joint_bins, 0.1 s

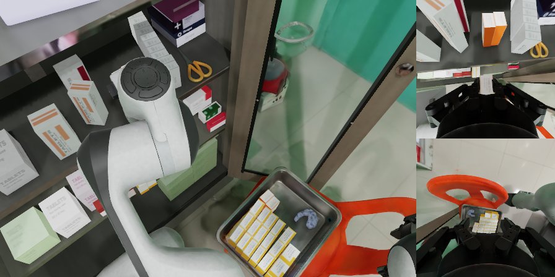R joints 43 -46 -27 -126 -18 84 67, 335 -230 469, -1 1 -100, -100 1 1, 85. L joints 73 -67 -23 -132 -21 91 -58, 266 376 542, 19 35 -92, 93 -37 5, 26. Camera 19 31 1164, 41 28 -87, 57 -82 0

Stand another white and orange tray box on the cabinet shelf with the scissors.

128 128 128 128 128 128 128 255 130 129 129 130 128 127 128 0
